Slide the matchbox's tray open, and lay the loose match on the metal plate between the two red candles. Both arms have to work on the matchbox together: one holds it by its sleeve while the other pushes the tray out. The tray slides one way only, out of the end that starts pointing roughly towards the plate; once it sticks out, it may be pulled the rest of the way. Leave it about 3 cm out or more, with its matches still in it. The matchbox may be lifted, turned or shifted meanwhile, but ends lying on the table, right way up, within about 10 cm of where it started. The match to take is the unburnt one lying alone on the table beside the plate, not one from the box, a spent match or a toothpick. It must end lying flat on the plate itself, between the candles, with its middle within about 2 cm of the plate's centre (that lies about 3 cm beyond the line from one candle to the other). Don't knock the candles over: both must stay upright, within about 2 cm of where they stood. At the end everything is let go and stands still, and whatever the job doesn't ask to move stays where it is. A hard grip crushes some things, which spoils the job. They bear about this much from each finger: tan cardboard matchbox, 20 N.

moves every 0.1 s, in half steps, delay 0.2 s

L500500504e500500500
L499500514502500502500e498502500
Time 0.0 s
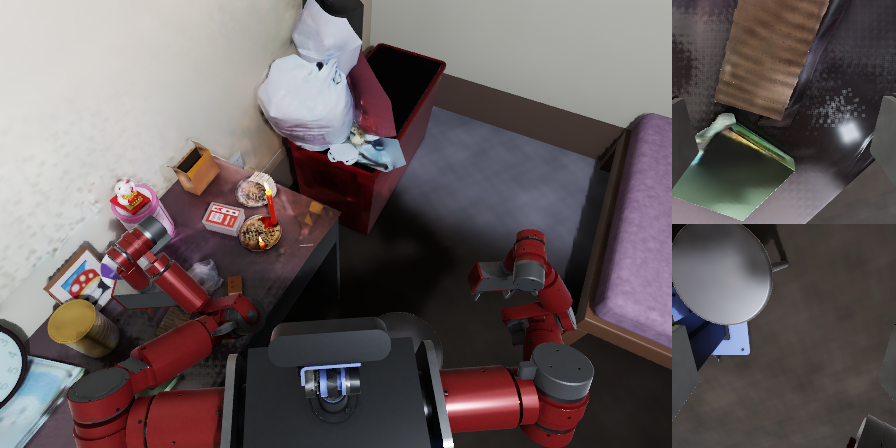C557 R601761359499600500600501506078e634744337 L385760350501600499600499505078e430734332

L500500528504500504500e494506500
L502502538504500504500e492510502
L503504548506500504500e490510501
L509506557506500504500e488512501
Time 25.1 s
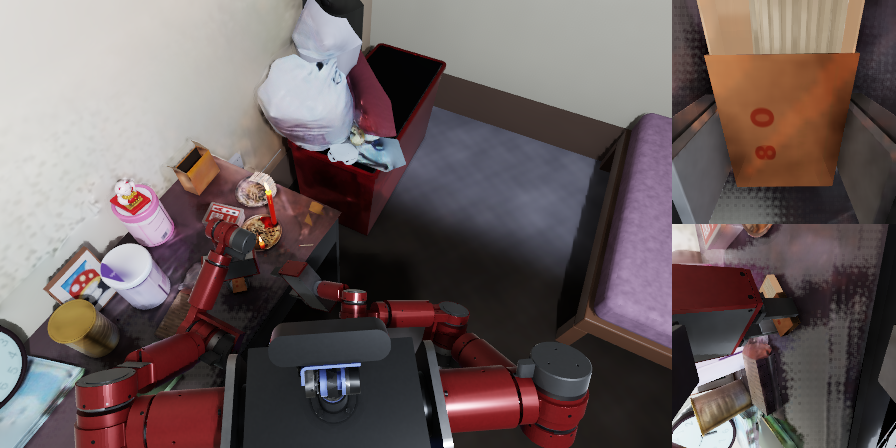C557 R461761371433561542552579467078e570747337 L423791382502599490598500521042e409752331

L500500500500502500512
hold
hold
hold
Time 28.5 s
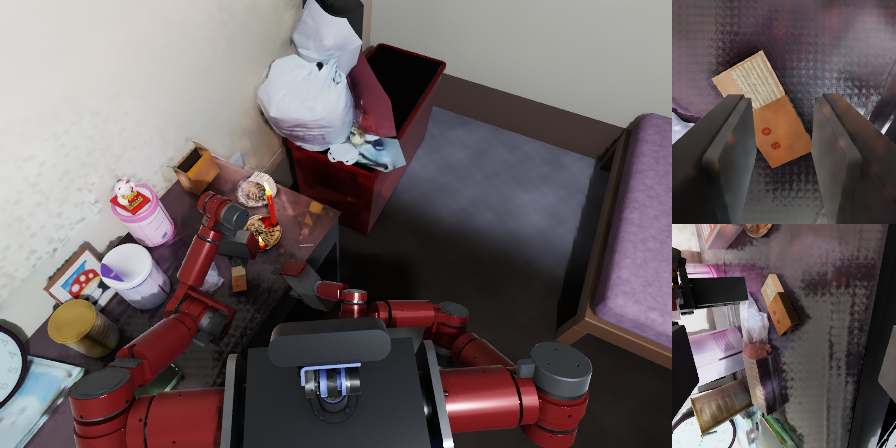C557 R461761371433561542552579467078e570747337 L427776394509599494595490471025e405737341

L578524531513550479500e502484508
L578520529515548477500e501482510
L577520527517548477500e502482508
L573520526519544479500e501480510
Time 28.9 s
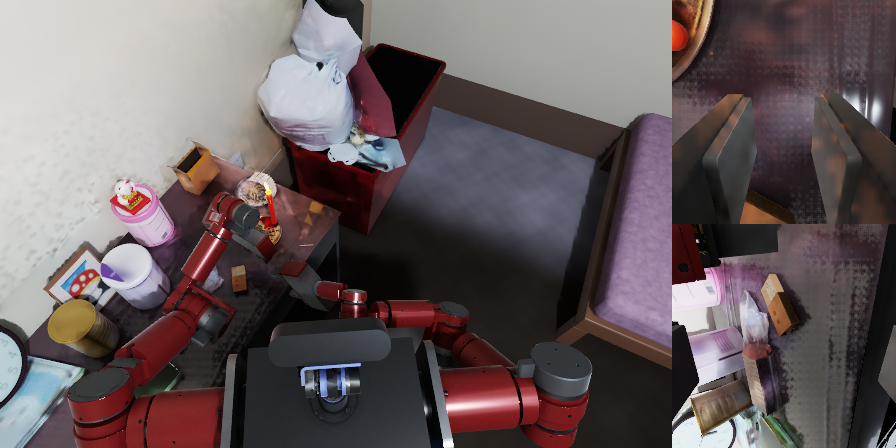C557 R461761371433561542552579467078e570747337 L444781402524597499574481436025e405733343

L566516528519540479500e501480510
L558514528521536481500e504480508
L548512527523530483500e502484506
L540512528521526485500e502484506
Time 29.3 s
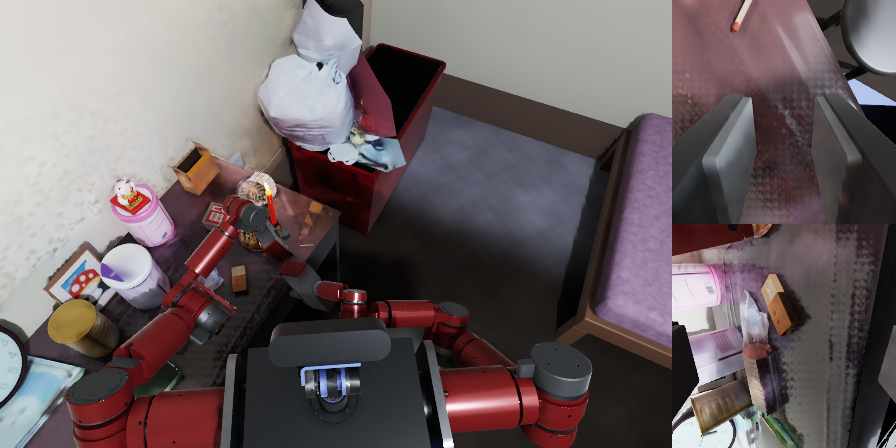C557 R461761371433561542552579467078e570747337 L460785408540591503545482413025e405729345

L530510526519520489500e504482506
L526504526519514491500e500488504
L515506521516512495500e500492504
L507504514512508497500e500494502
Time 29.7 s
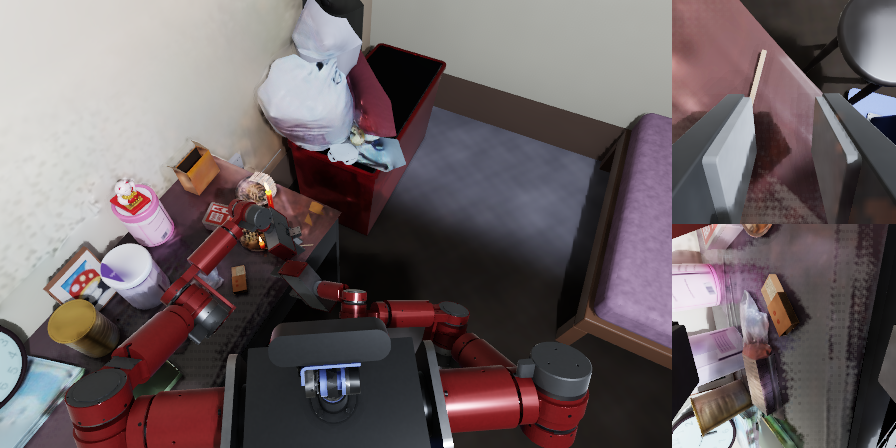C557 R461761371433561542552579467078e570747337 L469787414551585509527494404025e406726346

L504502508506504498500e500496502
L500502504e504494500
hold
hold
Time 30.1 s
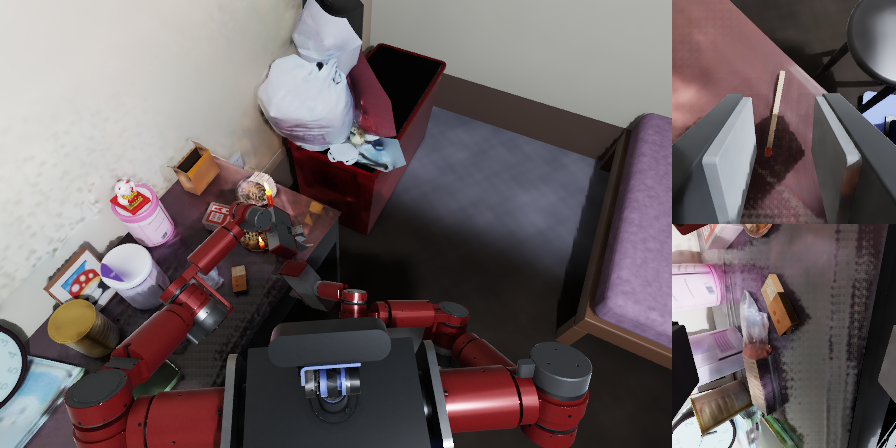C557 R461761371433561542552579467078e570747337 L471788417554583513522501402025e405725347

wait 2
L502502500
L502506500
L502504500
L502504500
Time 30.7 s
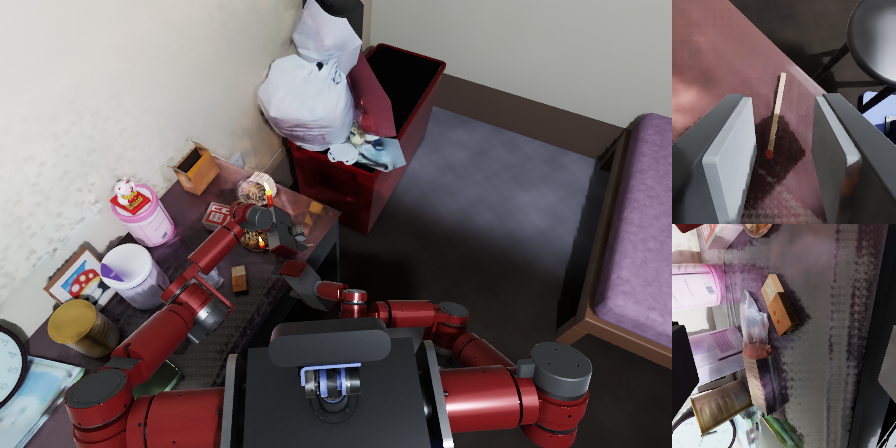C557 R461761371433561542552579467078e570747337 L471788417554583513522501402025e406725347

L502504500
L502504500
L502504502
L504504500
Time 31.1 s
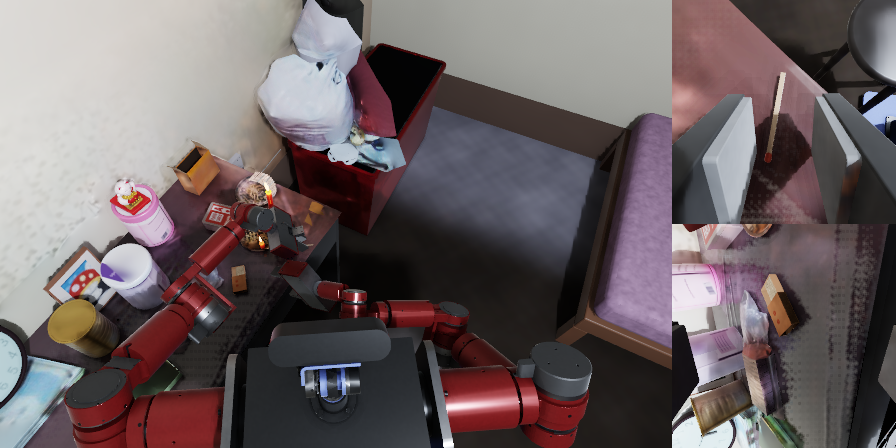C557 R461761371433561542552579467078e570747337 L471789417554583513522501402025e407725347

L504504500
L502504500
L502502500
L502504500
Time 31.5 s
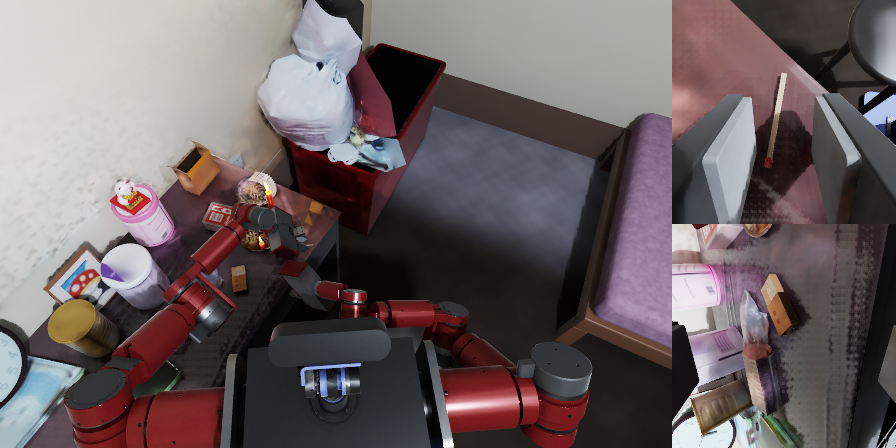C557 R461761371433561542552579467078e570747337 L472790417554583513522501402025e408724347

L502504500
hold
L502504500
L500504500
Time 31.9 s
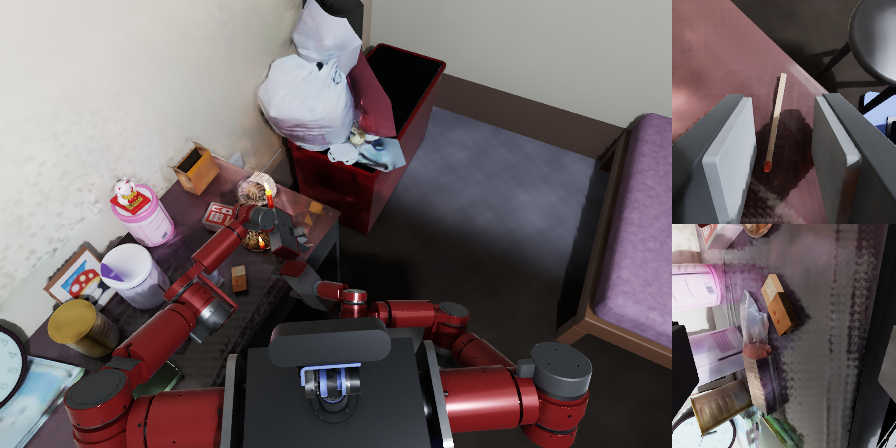C557 R461761371433561542552579467078e570747337 L472790417554583513522501402025e408724347

L500504500
L500504500
hold
hold
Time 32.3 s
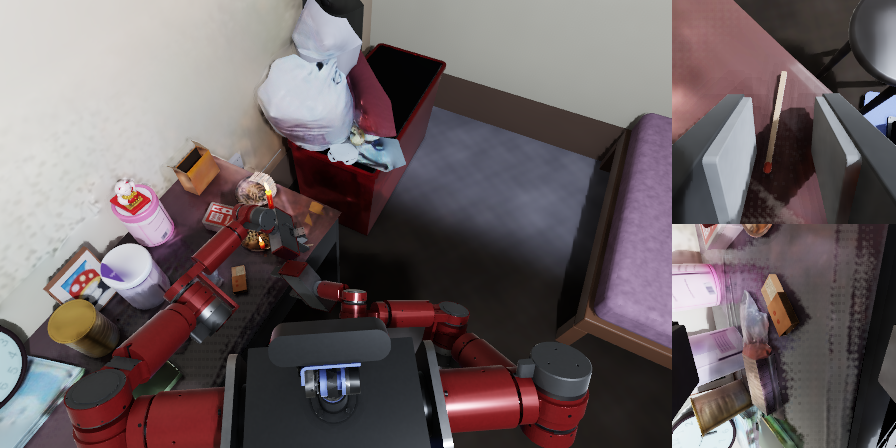C557 R461761371433561542552579467078e570747337 L472791417554583513522501402025e409723347

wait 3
L500498500
hold
hold
L500500500500500500481
L500500500500500500481
hold
hold
